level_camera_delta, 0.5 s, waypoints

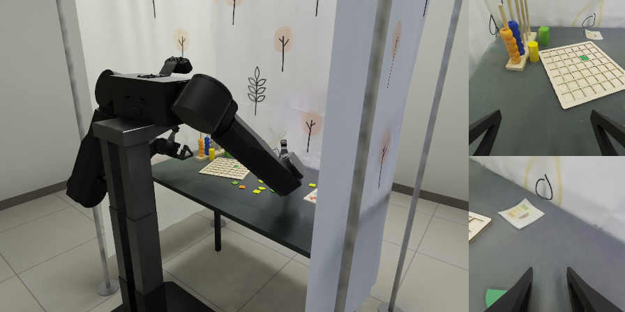R 226 547 1374, 4 45 89, 100 -5 -2, 37. L -232 476 1358, 57 45 68, 77 0 -64, 99. Camera 589, 0 34 94, 100 0 0

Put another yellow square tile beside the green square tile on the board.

R621508390470535506501 L500500500500500500499
